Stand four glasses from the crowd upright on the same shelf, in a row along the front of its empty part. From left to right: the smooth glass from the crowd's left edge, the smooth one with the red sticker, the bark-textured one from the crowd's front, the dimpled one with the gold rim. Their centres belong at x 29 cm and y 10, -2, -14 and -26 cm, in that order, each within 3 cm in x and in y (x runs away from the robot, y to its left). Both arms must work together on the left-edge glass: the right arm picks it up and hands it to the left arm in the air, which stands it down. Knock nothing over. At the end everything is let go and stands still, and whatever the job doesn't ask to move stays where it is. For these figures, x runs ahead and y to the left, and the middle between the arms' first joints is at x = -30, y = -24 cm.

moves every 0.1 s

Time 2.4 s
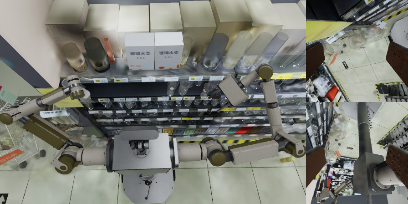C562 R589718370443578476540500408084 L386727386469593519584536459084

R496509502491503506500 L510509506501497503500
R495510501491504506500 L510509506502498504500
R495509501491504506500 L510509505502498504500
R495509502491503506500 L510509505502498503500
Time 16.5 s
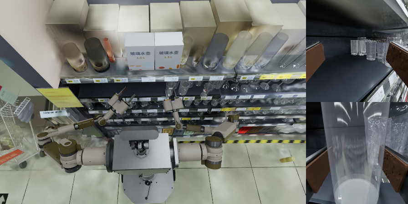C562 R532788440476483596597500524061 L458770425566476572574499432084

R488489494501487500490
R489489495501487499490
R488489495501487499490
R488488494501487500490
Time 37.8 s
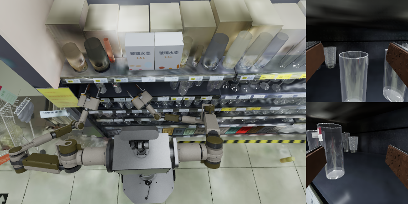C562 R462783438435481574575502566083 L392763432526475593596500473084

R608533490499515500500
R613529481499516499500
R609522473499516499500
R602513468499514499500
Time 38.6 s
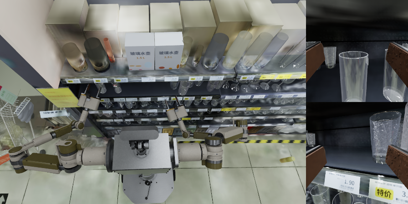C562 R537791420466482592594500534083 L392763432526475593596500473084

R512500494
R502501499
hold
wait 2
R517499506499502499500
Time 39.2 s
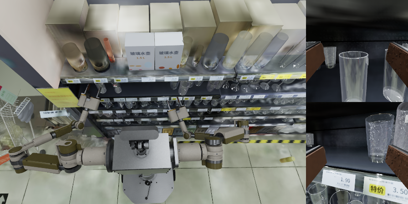C562 R540791420468482593594500533083 L392763432526475593596500473084

R555495517499507499500
R583488522500511500500
R570487516500509499500
R530493506500504499500
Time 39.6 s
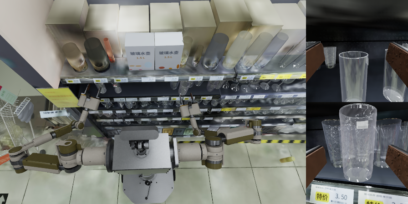C562 R566787428479483596598500521083 L392763432526475593596500473084

R507498501
hold
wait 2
R499500505
R498500510
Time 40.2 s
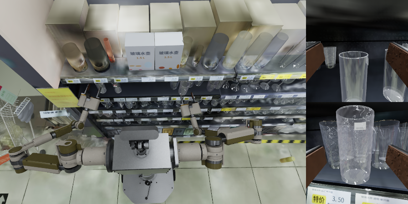C562 R566787429479483596598500521083 L392763432526475593596500473084

R498500511
R497500511
R497499512
R498499512
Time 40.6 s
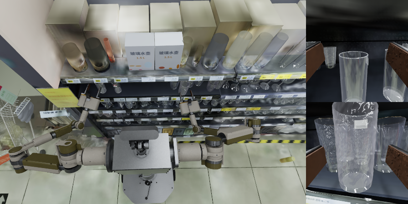C562 R565787434479483596598500521083 L392763432526475593596500473084

R498499511
R498499511
R498499511
R498499512
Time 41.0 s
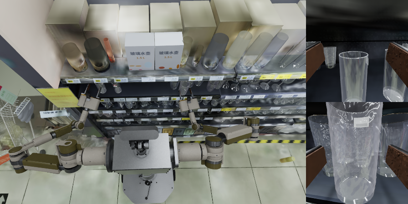C562 R564787439479483596598500521083 L392763432526475593596500473084

R497500512
R497500511
R498499511
R498499511
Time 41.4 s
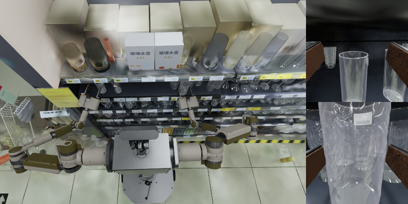C562 R563787444479483596598500521083 L392763432526475593596500473084

R499499506
R500499502500500500460
R500500500500500500460
R500500500500500500460
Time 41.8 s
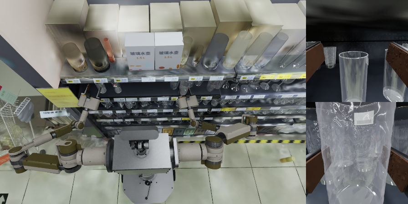C562 R563787445479483596598500521069 L392763432526475593596500473084

R500500500500500500460
R500500500500500500460
R500493495
R500485490501501500490
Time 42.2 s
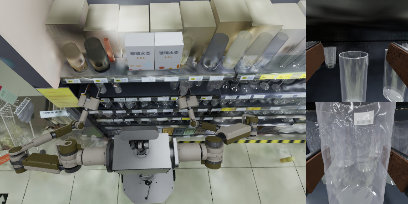C562 R562785443479483596598500521069 L392763432526475593596500473084

R501483484501502500490
R500483481500502500490
R500491489
R500498497
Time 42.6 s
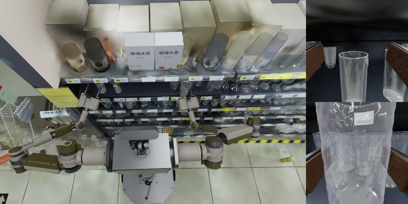C562 R562780438481482597598500519069 L392763432526475593596500473084

hold
hold
hold
R479498495501498500490
R441492484502494500490
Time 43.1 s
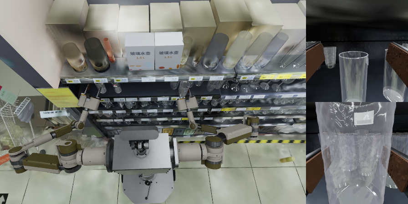C562 R556779436479481596598499521069 L392763432526475593596500473084

R435489481501493501490
R467494490500496502490
R493498498
R500500500
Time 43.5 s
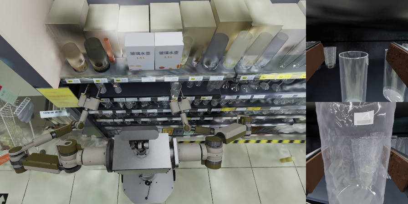C562 R543777432475481595597500526069 L392763432526475593596500473084

hold
hold
R494501502500498500490
R476504509501495501490
R453507518502490502490
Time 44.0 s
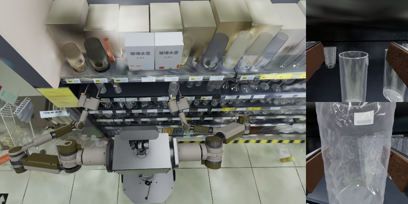C562 R536778434470480593595501531069 L392763432526475593596500473084

R431509525501486502490
R416508528501484501490
R405506526501482501490
R398503523500481500490
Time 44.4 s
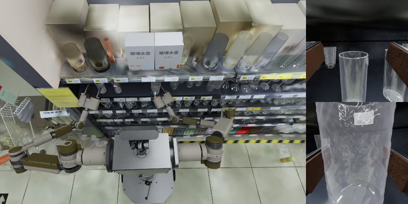C562 R499783444447479582584502555069 L392763432526475593596500473084

R400500520500482499490
R407498515500485498490
R421497509499488497490
R438495504499490498490
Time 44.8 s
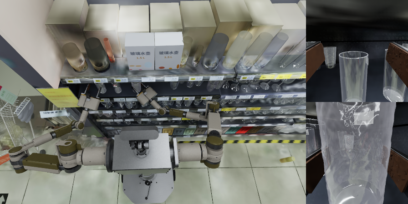C562 R462783448430483569570500571069 L392763432526475593596500473084

R463495502500494499490
R486497501
R497499500
hold
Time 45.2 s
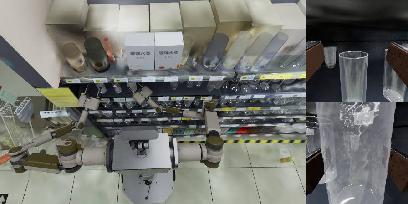C562 R456782449427483567568499574069 L392763432526475593596500473084

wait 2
R498504501
R496507502
R496508501
R497507501
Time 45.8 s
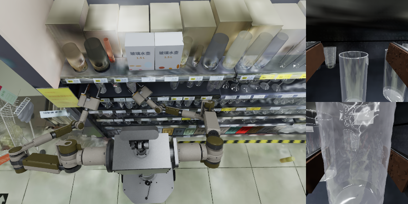C562 R454785449427483567568499574069 L392763432526475593596500473084

R499506501
R499505500
R499503500500500500515
R500501500500500500515
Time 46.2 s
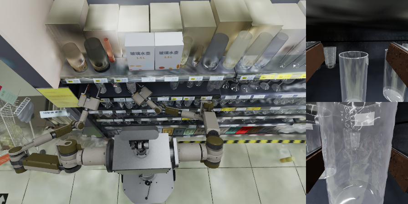C562 R454786449427483567568499574079 L392763432526475593596500473084

R500500500500500500509
hold
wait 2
R505496494
R510491489
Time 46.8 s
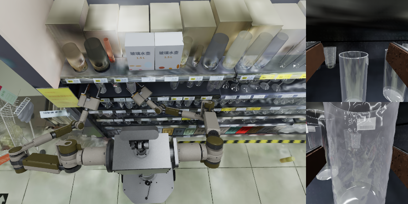C562 R455784447427483566567499574084 L392763432526475593596500473084

R516487486
R520484483
R521484481
R521484481
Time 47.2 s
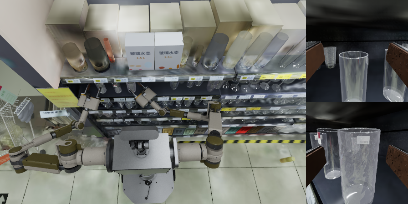C562 R463777440427482566567499574084 L392763432526475593596500473084

R512491490
R504499498
hold
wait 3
R508501501500502501500
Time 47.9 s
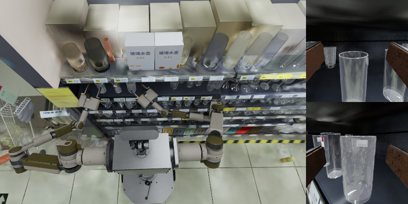C562 R466776438428482567568500574084 L392763432526475593596500473084

R531505501500507502500
R558511500500513502500
R580517496500518501500
R593519491499522501500
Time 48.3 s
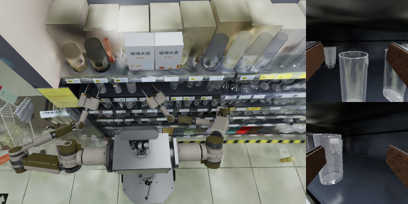C562 R493780438445479581582502557084 L392763432526475593596500473084

R596518486499522500500
R589517482498520498500
R572513483498517497500
R544508489498510498500
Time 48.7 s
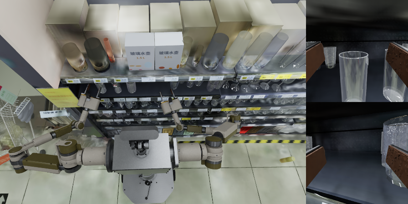C562 R527785434469482593595501532084 L392763432526475593596500473084

R517504495499503499500
R503501499
hold
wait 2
R509501503500503500500
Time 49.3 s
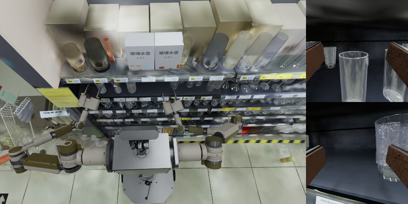C562 R530786433471482594595500530084 L392763432526475593596500473084

R534502511499510501500
R564504519499519502500
R589506520499526501500
R606506513499531501500
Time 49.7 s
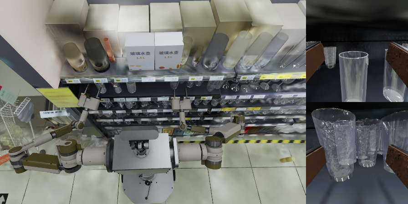C562 R561788441503484599600503498084 L392763432526475593596500473084

R612505503499533500500
R608502492500532498500
R593499484500528497500
R571498482500523498500
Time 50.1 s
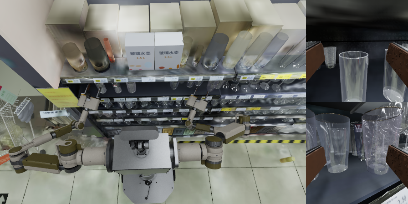C562 R605788439546483587588501453084 L392763432526475593596500473084

R541499488500514499500
R513499496500504499500
hold
hold
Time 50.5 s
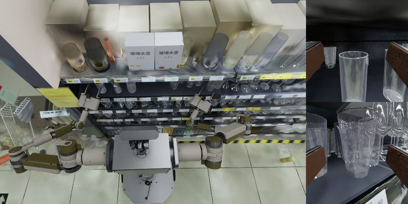C562 R612788437553482583584500446084 L392763432526475593596500473084

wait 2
R503500504
R507500508
R508500509
R507500509
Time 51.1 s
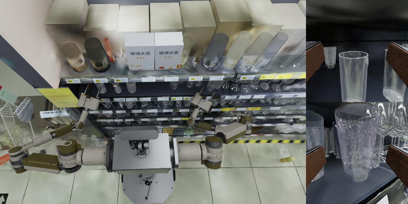C562 R615788440553482583584500446084 L392763432526475593596500473084

R507499510
R507499510
R507499510
R508499509
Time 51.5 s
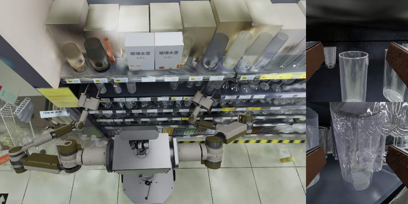C562 R617788444553482583584500446084 L392763432526475593596500473084

R508499509
R507500510
R507499510
R508499509
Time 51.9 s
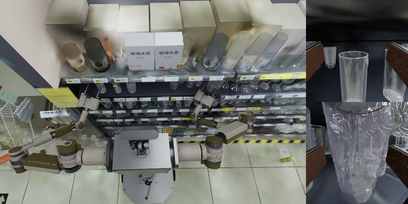C562 R621788448553482583584500446084 L392763432526475593596500473084

R508499509
R507500509
R504499505500500500460
R501499501500500500460
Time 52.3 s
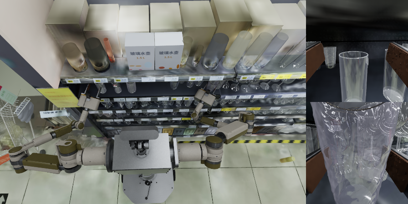C562 R623788451553482583584499446068 L392763432526475593596500473084

R500500500500500500460
R500500500500500500460
R500500500500500500460
R495492495
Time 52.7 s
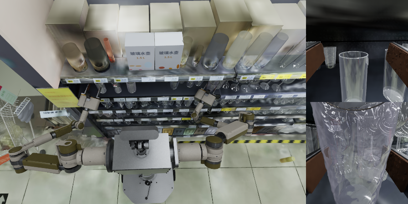C562 R623788451553483583584500446068 L392763432526475593596500473084

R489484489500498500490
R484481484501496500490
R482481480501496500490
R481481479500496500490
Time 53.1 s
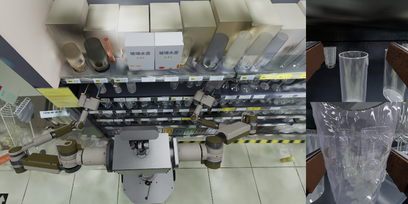C562 R616780444549482586587500451068 L392763432526475593596500473084

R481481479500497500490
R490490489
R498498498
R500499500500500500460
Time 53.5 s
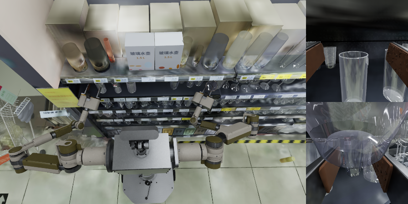C562 R612776439547482586588500452034 L392763432526475593596500473084

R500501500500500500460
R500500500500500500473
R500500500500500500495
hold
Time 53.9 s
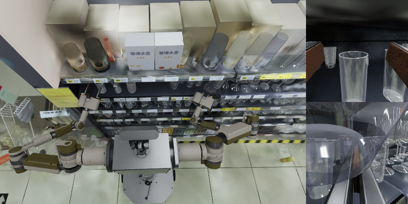C562 R612776439547482586588500452000 L392763432526475593596500473084

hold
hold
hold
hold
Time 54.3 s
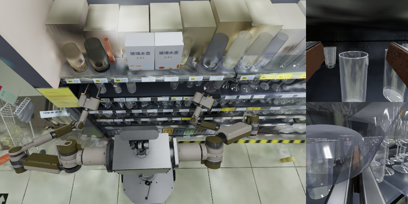C562 R612776439547482586588500452000 L392763432526475593596500473084

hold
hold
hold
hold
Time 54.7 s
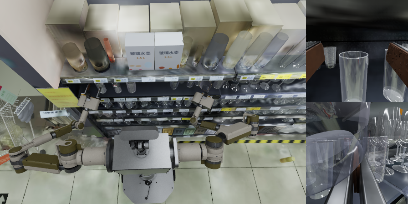C562 R612776439547482586588500452000 L392763432526475593596500473084

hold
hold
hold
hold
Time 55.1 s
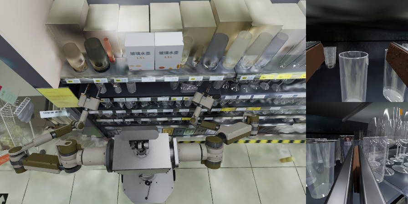C562 R612776439547482586588500452000 L392763432526475593596500473084

hold
hold
R501494498502496498540
R502488497504492496540
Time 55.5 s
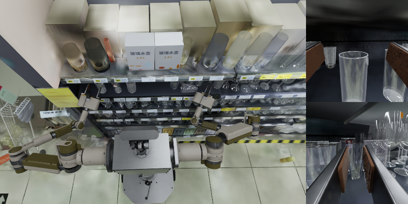C562 R612773439543478588590500456028 L392763432526475593596500473084

R501486494504490495540
R499484491504488493540
R497485489503486492530
R496488487502486492509
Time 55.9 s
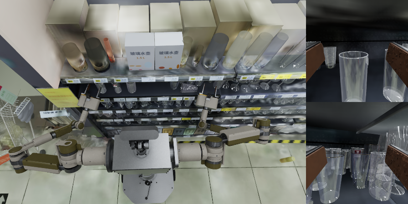C562 R610767435522470593597493475082 L392763432526475593596500473084

R497493489501490493500
R499497492500494495500
R497498494499496497500
R497499495499496497500
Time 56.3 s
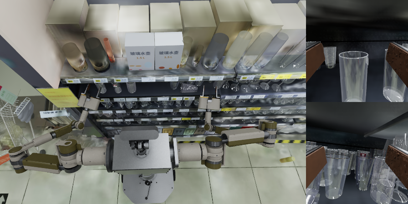C562 R608766432510469595598486485083 L392763432526475593596500473084

R497499495500496497500
R498499495500497497500
R499500497
R499501498499498499500
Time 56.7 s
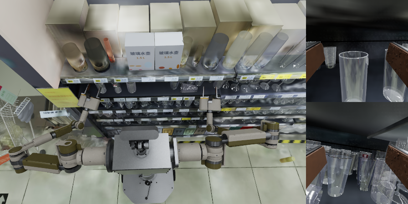C562 R608766430505469595598483489083 L392763432526475593596500473084

R498501497499497499500
R499500497499498499500
R498501497499498498500
R498501497
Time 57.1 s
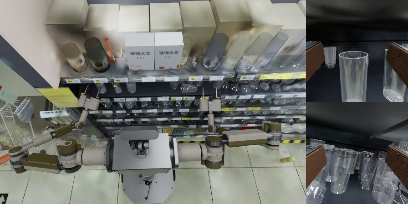C562 R607766429501470595598481493083 L392763432526475593596500473084

R499501498499499499500
R499500498499498499500
R499500498
R499501498500499499500
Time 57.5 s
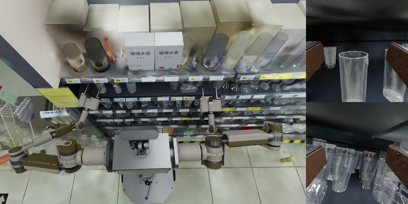C562 R606766428499471596598480495083 L392763432526475593596500473084

R498501498
R499500498499498499500
R499500498
R500500498500499499500
